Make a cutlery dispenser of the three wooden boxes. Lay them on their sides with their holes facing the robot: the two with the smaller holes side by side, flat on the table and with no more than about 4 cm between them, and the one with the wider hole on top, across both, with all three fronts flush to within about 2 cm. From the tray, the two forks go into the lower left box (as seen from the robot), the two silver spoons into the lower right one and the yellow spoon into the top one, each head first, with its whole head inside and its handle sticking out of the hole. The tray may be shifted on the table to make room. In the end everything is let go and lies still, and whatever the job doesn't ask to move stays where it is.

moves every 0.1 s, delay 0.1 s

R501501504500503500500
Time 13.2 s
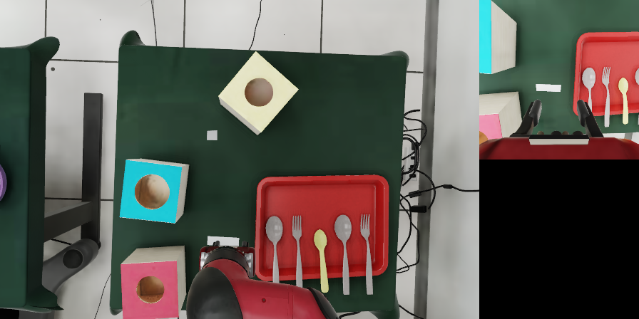C592 R503704204506599510400506500045e494545159

R502501508500506501500
R504503518500512501500
R507505525500518501500
R509508536500524502500
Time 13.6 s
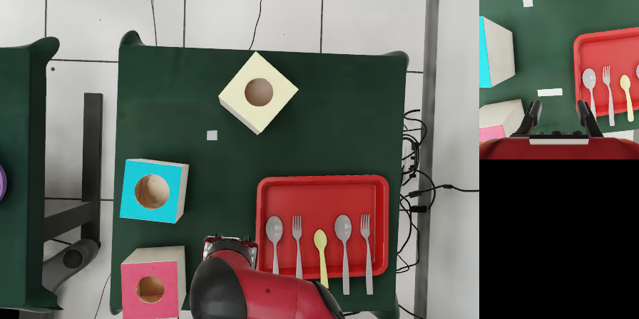C592 R505704209506599510401504514045e493547162

R510510541499528503500
R511510546499530502500
R512511547500531502500
R511511548500530502500
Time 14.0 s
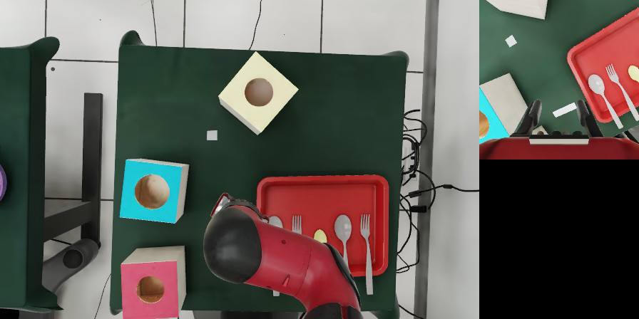C592 R509707226505600507416500554045e489555171

R512512546499530502500
R512511548500531501500
R512512547500531501500
R511512547499530501500
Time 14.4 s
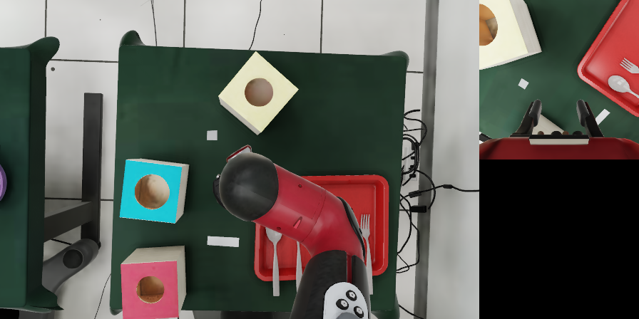C592 R514711247504600505456498590045e484569183

R512512547499530501500
R512512548500530501500
R513512547500530501500
R513513548499530501500
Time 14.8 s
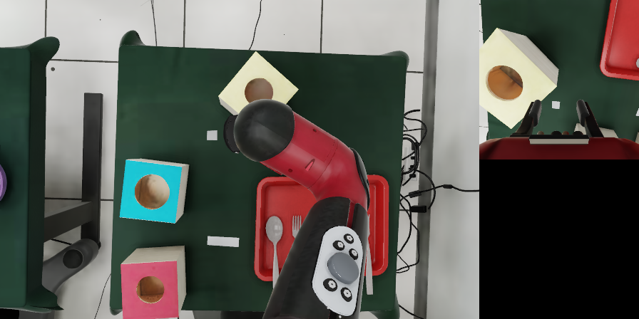C592 R518713264503600503496498600045e480584192

R514513548499530501500
R514513547500529500500
R516513546500529500500
R515512539499524500500
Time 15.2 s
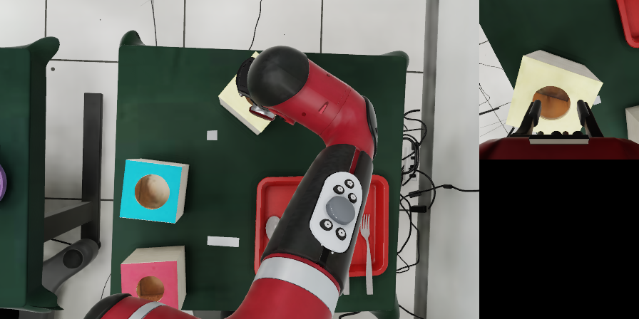C592 R522716283501600501542499591045e481603201

R514511532499519500500
R511508521500513500500
R509506514500508500500
R505504505499504500500
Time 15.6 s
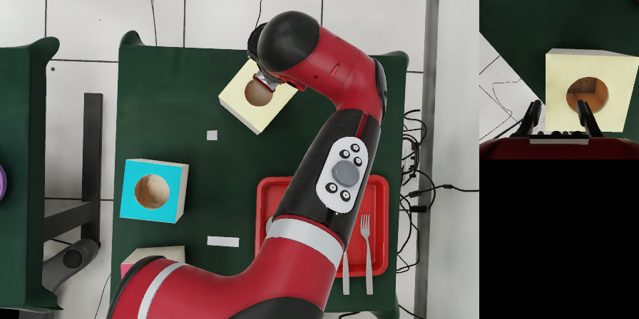C592 R526719294500600500564500577045e486618206

R504502502
R502501500
hold
hold
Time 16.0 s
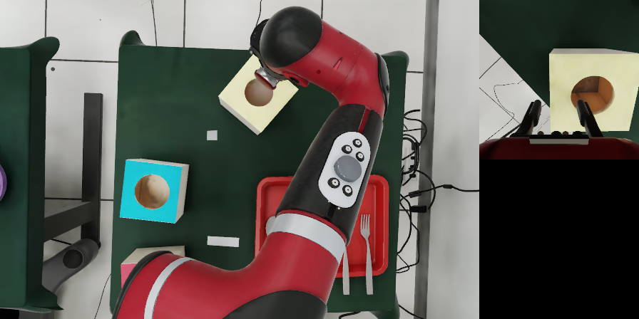C592 R526720295500600500565500576045e487620206

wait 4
R500504500
R499508500
R499511500
R498508500
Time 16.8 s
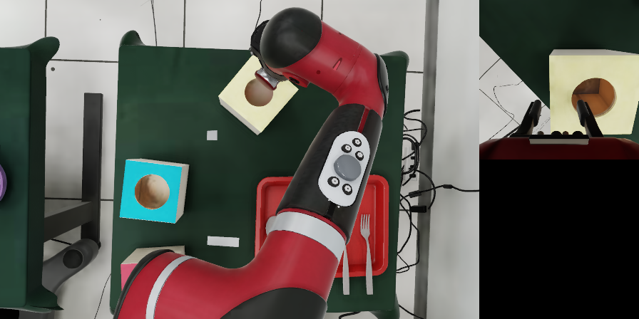C592 R527722295500600499565500576045e487622207

R499508501
R499509501
R499511501
R499512500
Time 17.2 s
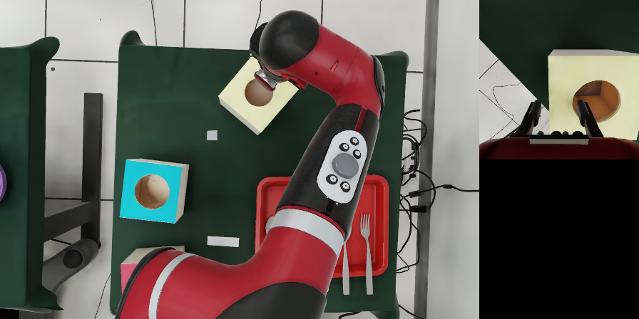C592 R526725295500600499565500576045e488624207

R499511501
R499511500
R499510501
R499511500
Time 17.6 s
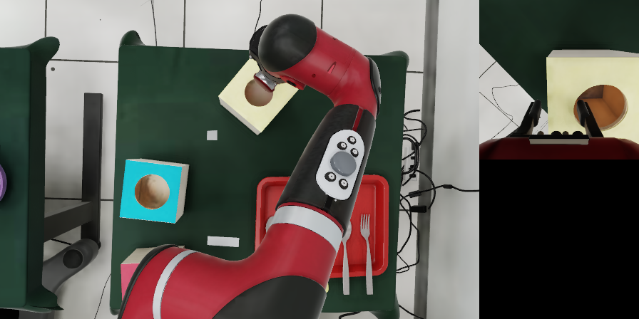C592 R526729295500600499565500576045e488626207

R499507501
R499503500
hold
hold
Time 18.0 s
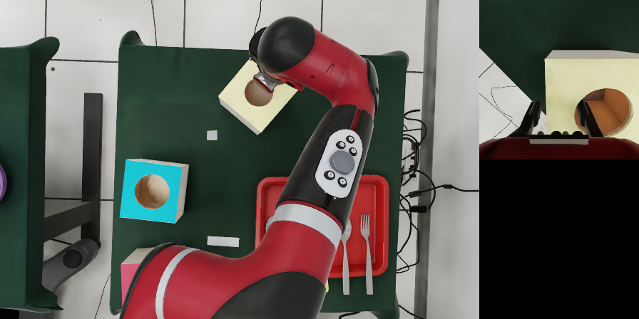C592 R526731295500600499565500576045e489628207

hold
R499500501501499500460
R499500501501499500460
R499499500500500500468
R499499500500500500468
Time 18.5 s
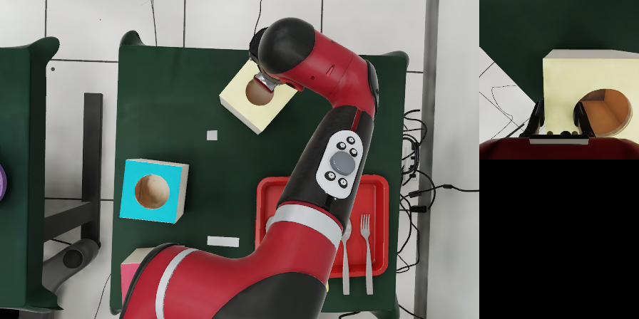C592 R526731295500600500565500576032e488627207

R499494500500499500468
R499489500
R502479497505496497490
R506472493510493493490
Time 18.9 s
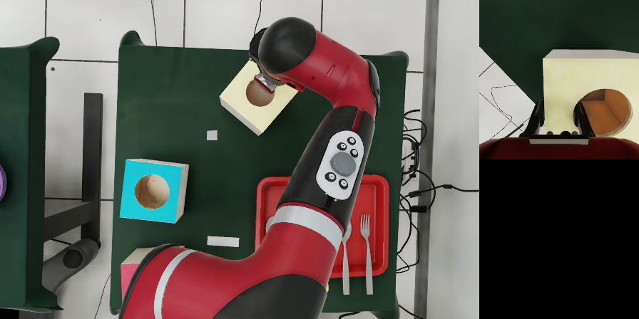C592 R527729295501600501563498577032e487624207

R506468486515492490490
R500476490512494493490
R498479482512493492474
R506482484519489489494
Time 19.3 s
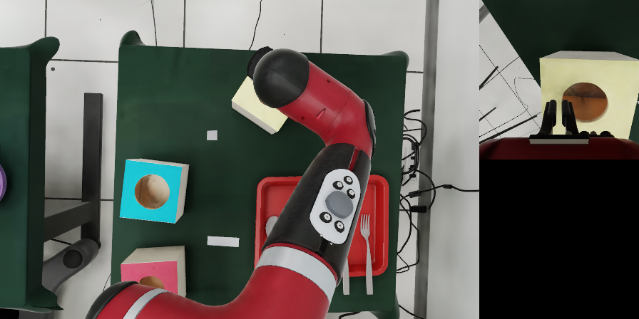C592 R532720292514597520553476581003e481604201

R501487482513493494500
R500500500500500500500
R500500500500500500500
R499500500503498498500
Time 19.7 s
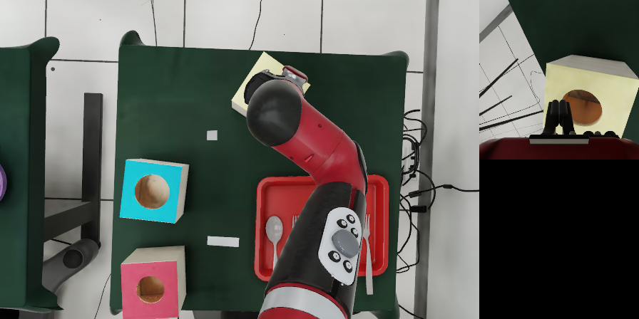C592 R533716289519592534544461581000e482591196

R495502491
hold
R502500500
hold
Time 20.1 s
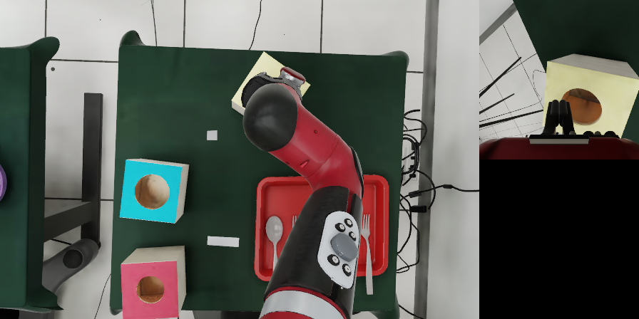C592 R532716288519592535543460581000e482591196

hold
R501501502497501501514
R501502504495502503508
R501503512489503506519
R500505515484504509514
R504506522484504508526
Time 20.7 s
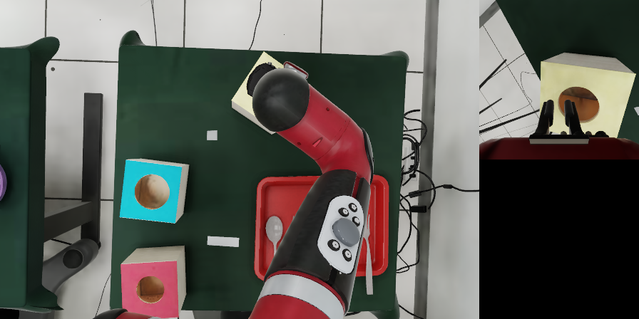C592 R531717289512597522550475583017e482598199

R506510520483504509518
R509510516488503506516
R510509512493502503507
R506506505497501501500
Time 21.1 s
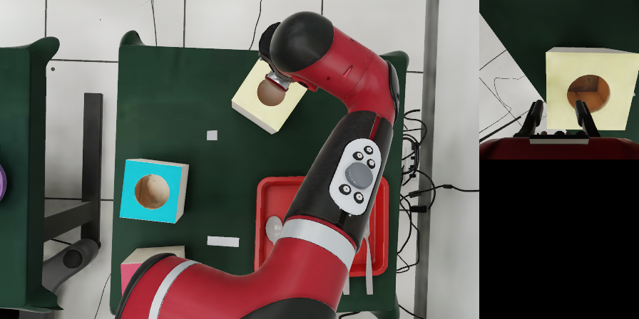C592 R531719295500600502556498583042e489618206

R504503503
R502501500
hold
hold
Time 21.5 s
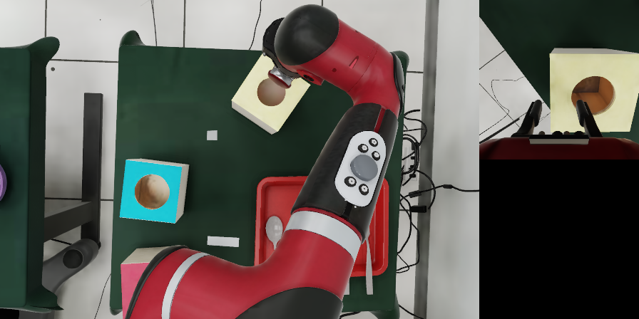C592 R532720296500600500556500583044e492622208

R501505500
R500509500
R499511499
R499509499
R499509500
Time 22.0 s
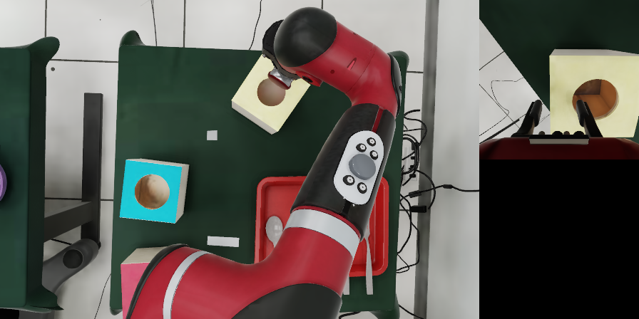C592 R533723296500600500556500583044e492623208

R499511500
R499512500
R499512500
R500509500
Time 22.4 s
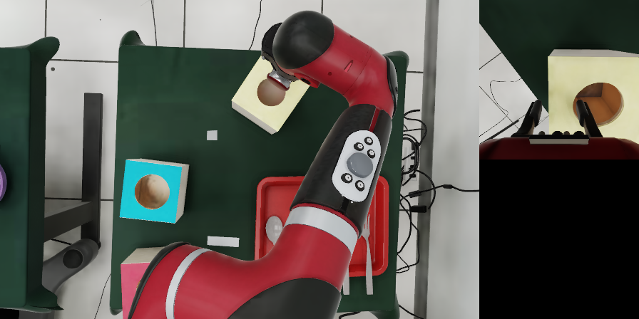C592 R532726296500600500556500583044e492626208

R500510500
R500510500
R499511500
R499507500
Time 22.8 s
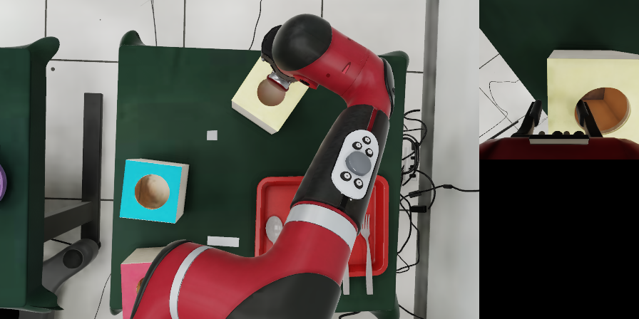C592 R533730296500600500556500583044e493628208

R499503500
hold
hold
R499500501500500501460
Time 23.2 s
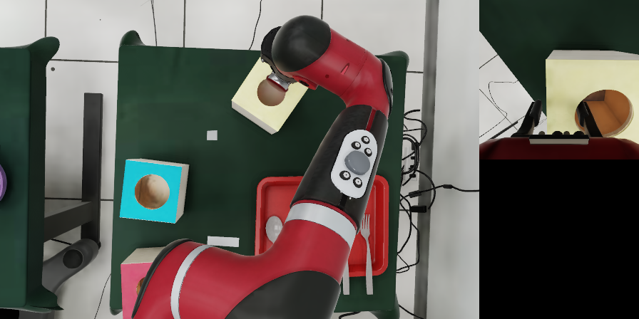C592 R532731296500600500556500583044e493629208

R499500501500500501460
R500500501500500500468
R499500500500500500468
R499500500500500500468
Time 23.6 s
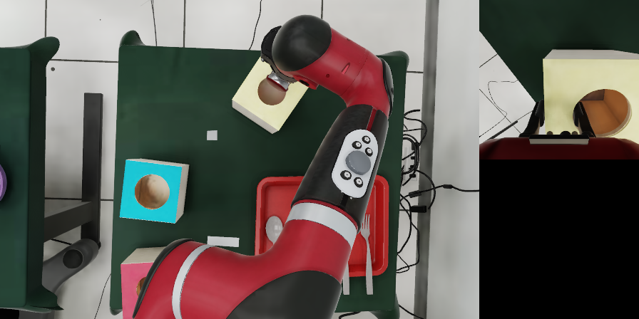C592 R532731296500600500556500583032e493628208

hold
R499495500
R499490500
R497480495505497497490
R495471492510494494490
R488466486514492492490
R485474490512494494490
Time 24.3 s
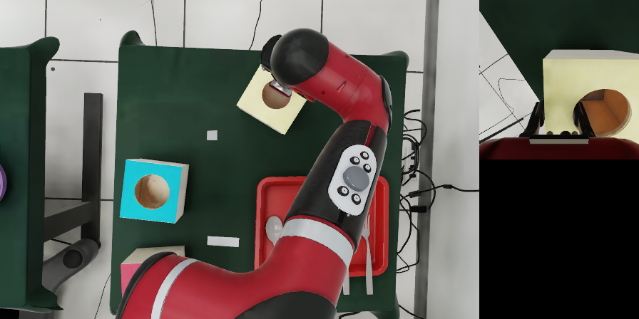C592 R534725294507599510550487585032e488616206

R483477484513494495490
R488483490511494496490
R488483484513495496490
R490486493513495495490
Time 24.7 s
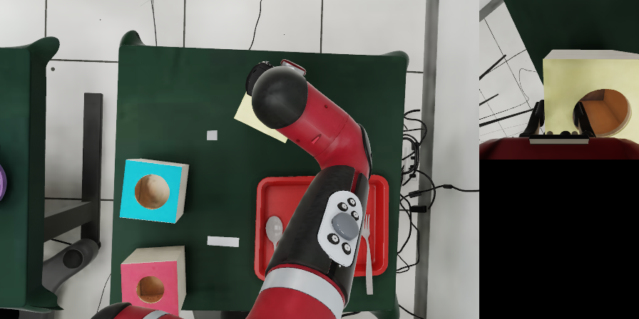C592 R531718290514595529540467586032e483595198

R489487483514495496490
R494487491513495496490
R493490484517495497490
R496489487526492492490
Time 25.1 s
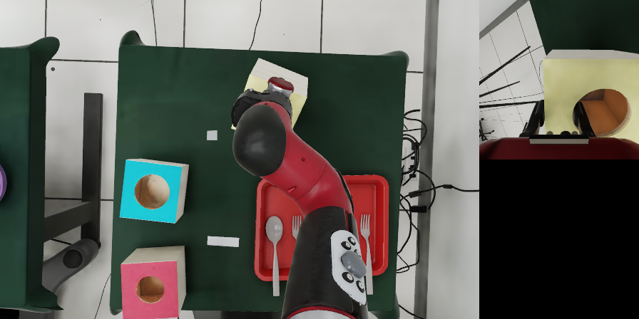C592 R527715286519585550529447580032e494580193

R494499478528490494490
R498505479528490495490
R499516478528490496490
R497524476527490496490
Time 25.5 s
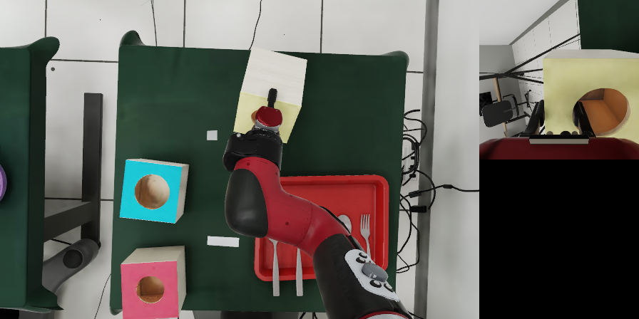C592 R523713279516548586509413548032e522586197

R495532474527490497490
R495535476527489498490
R497536478522491499490
R499532481518492500490
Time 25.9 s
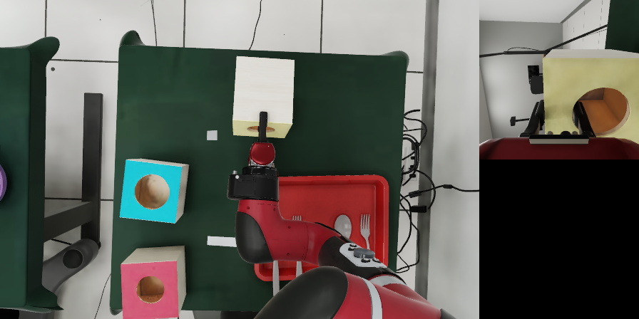C592 R520721271504516599501401516032e535610205

R499523488512495500490
R501518493507497500490
R501507498504499500490
R502501500
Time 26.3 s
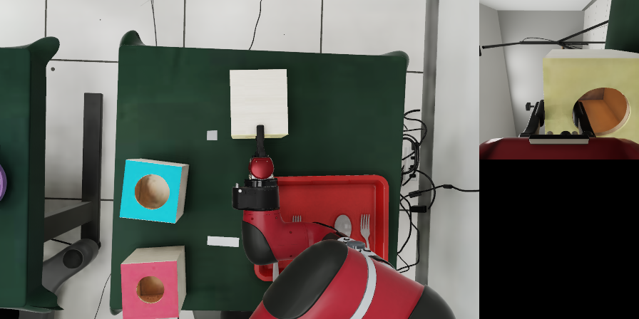C592 R519730267497501600500400501032e540629207

R502497501
R502497501
R502497501
R501498501
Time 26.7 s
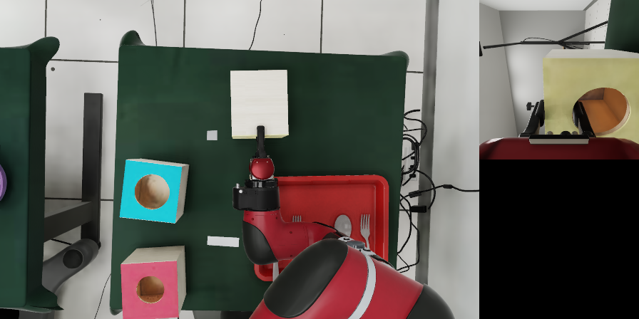C592 R519730267497500600500400501032e540630207

hold
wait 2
R500503500
R500506500
R500510500
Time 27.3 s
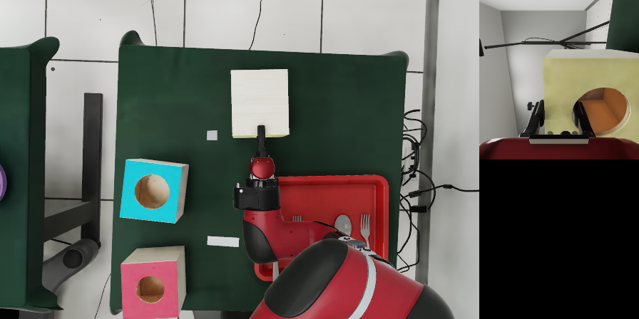C592 R520730267497500600500400500032e540631207

R499512500
R499512500
R499511499
R499507499
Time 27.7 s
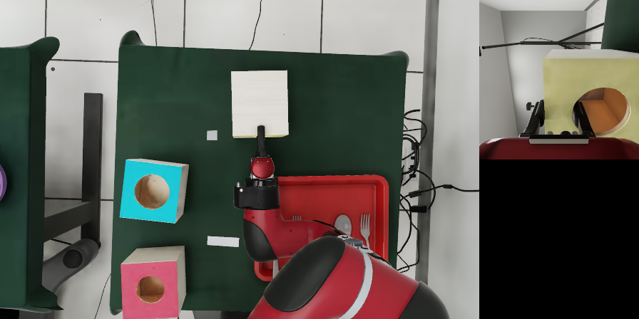C592 R520733267497499600500400499032e541634207

R499506499
R499506500
R499506499
R499506499
R499506499
R499506499
R499506499
R499504499498500500514
R499501499498500500513
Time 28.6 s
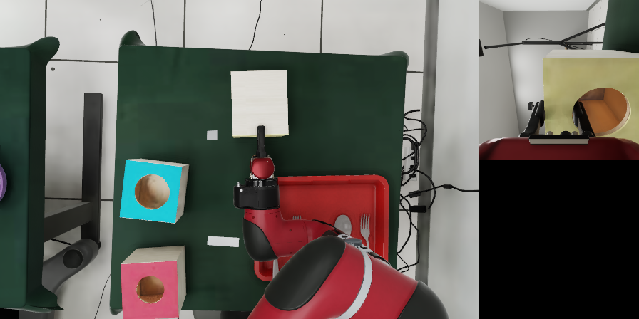C592 R520733267497498600500400498033e541635207

R499501499498500500511
hold
hold
hold
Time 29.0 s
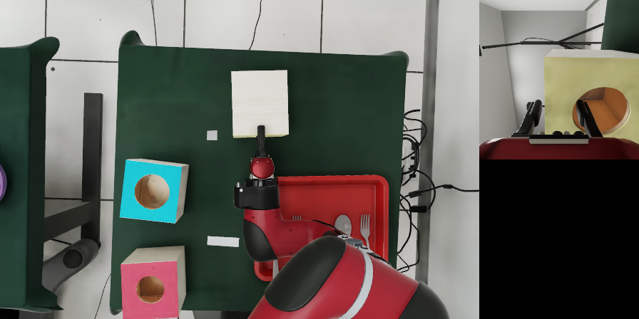C592 R520734267497499600500400499044e541635207

R499502494
R499501489
R499501479
R500502472498500500500
R491501468491500500500
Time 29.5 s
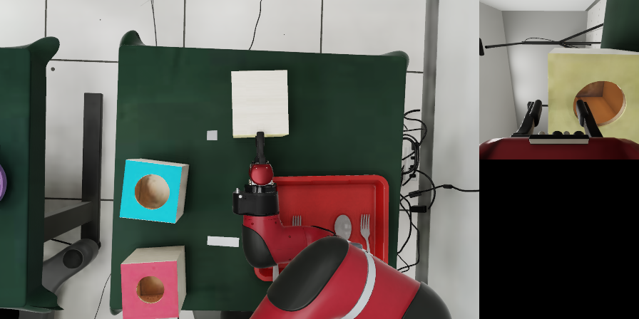C592 R519733261497500600500400500044e541633207

R483497467486500500500
R469488462479499500500
R460483457473498499500
R453476454470498499500
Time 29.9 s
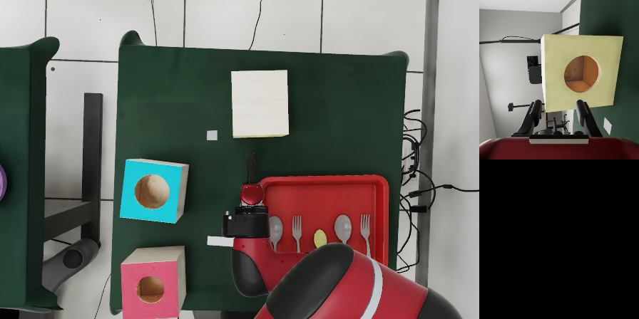C592 R510732246498529596499404529044e537618206

R451473454470498499500
R448471454471498500500
R448471454471498499500
R448472454472497499500
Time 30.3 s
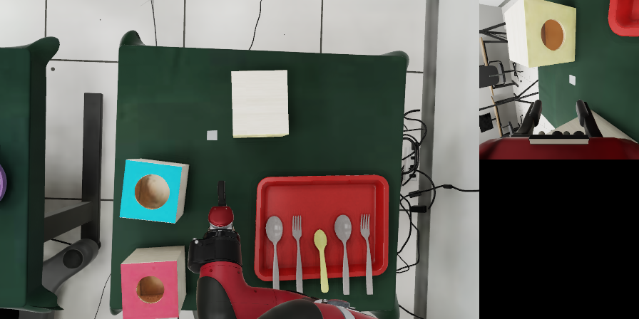C592 R495726229498564577499423564044e522590199

R447472453472497499500
R448477452472497499500
R448481452473497498500
R449489452474497498500
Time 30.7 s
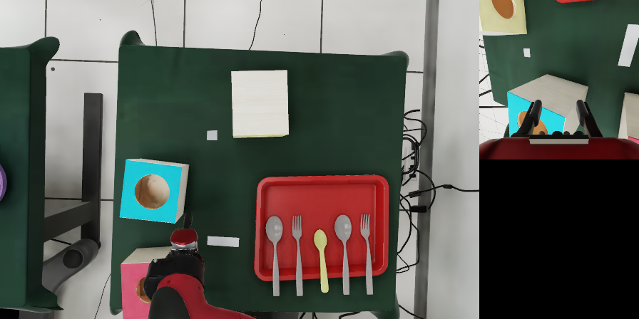C592 R478720209498591541498459591044e497561179

R450496450475497499500
R458503457480497499500
R465506464484497498500
R476508474489498498500
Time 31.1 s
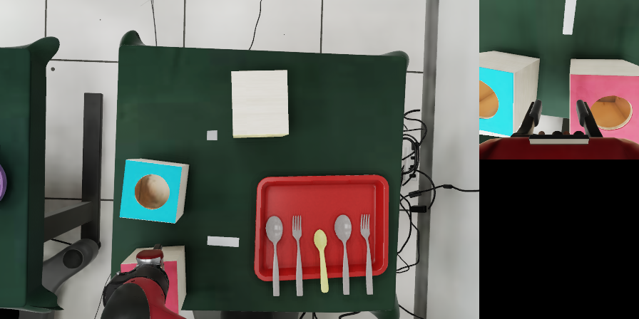C592 R461720190498600505497495600044e465554158

R484507482494498498500
R493504490497498499500
R498502497
hold
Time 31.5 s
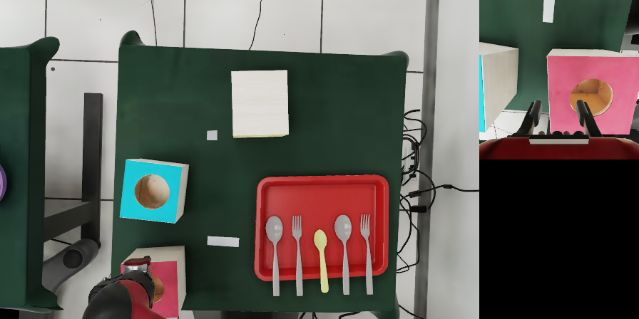C592 R457721185499600500495500600044e452557152

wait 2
R500504499
R499508499
R499510498
R501510498
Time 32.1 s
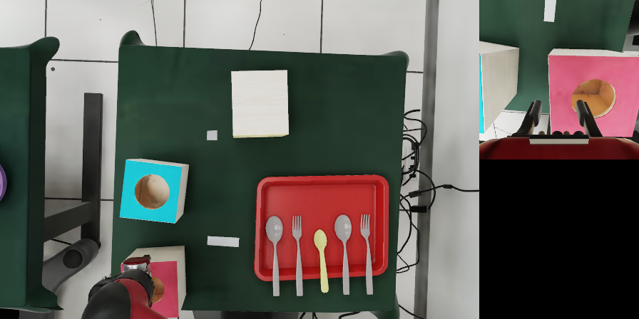C592 R457723186500600500494500600044e453558154

R501511498
R501511499
R501511498
R501508498
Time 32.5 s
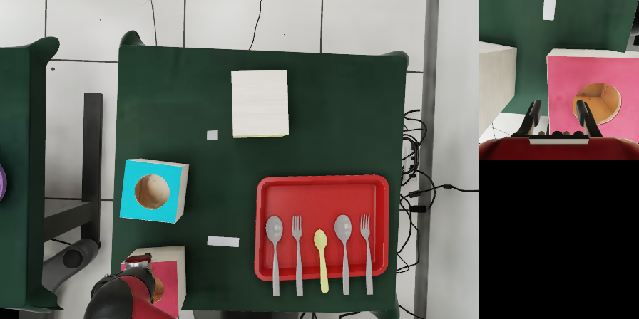C592 R457727186500600500494500600044e456560159

R501508498
R501509499
R501509498
R501505498
